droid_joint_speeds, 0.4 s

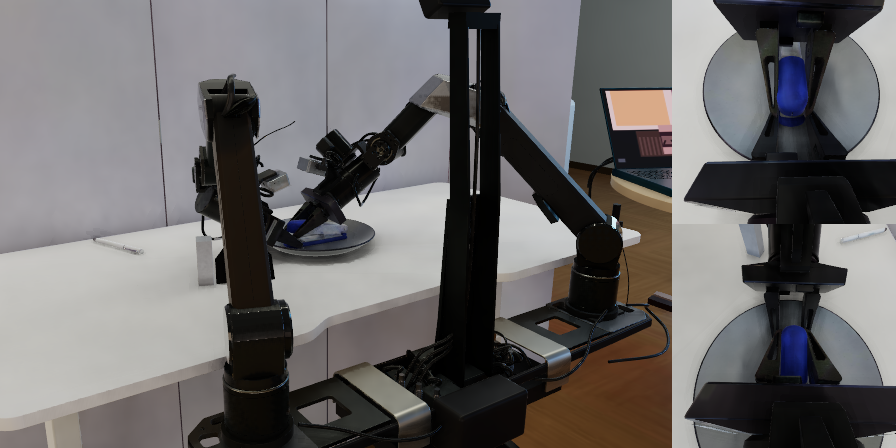R joints 34 136 -88 -1 44 -38, 372 59 37, 3 85 -53, 100 -2 3, 31. L joints -19 130 -75 9 -54 59, 371 67 17, 0 -84 -54, -100 1 -2, 35. Camera -647 646 386, 80 -53 -28, -55 -83 0

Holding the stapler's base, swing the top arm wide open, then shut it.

[-0.01, 0.02, -0.07, 0.10, 0.02, -0.01, 0.41, 0.01, 0.01, -0.02, 0.03, 0.00, 0.02, 1.00]
